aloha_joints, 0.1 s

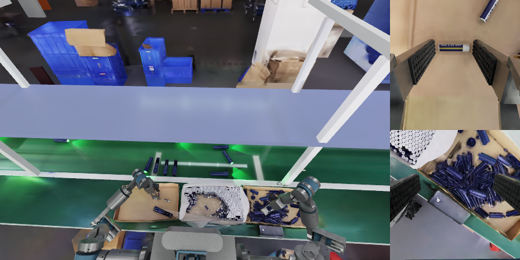R joints 142 -47 -94 -116 72 140 1, 334 -410 217, 20 6 -98, 59 -80 7, 92. L joints -112 -70 129 -105 -36 99 30, 454 291 24, 6 -18 -98, -97 -25 -1, 51. Camera -58 -16 1302, 67 4 -74, 4 -100 -1
[-1.958, -1.218, 2.258, -1.826, -0.623, 1.719, 0.524, 0.54, 2.471, -0.818, -1.637, -2.032, 1.255, 2.444, 0.017, 0.99]

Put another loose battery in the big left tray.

[-1.958, -1.218, 2.258, -1.826, -0.623, 1.720, 0.523, 0.61, 2.471, -0.818, -1.637, -2.032, 1.255, 2.444, 0.017, 0.99]
